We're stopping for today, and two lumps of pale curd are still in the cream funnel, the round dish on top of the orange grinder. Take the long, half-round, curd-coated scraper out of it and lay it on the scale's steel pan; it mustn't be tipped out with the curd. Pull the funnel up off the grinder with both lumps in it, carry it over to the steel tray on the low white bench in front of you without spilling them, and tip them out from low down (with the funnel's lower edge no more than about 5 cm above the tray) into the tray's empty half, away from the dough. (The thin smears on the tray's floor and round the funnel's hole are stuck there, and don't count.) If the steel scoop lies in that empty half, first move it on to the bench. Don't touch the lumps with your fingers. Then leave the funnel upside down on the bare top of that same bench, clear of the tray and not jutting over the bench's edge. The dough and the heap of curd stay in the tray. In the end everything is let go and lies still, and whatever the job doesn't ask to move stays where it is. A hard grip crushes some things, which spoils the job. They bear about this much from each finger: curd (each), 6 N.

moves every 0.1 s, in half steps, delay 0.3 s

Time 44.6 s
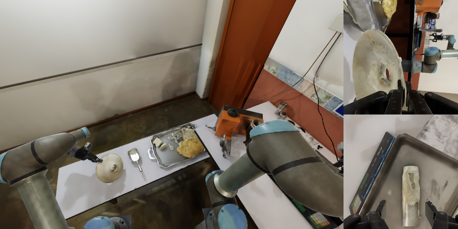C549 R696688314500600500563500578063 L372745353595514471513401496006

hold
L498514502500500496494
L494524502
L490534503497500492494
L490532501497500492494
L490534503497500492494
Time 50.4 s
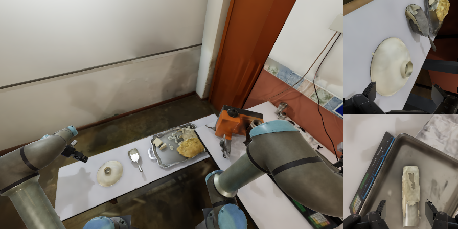C549 R696688314500600500563500578063 L339761361578558477556419483087

hold
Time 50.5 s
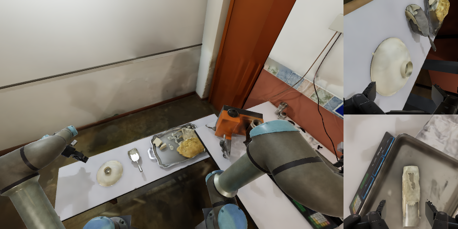C549 R696688314500600500563500578063 L339761361578558477556419483087

done
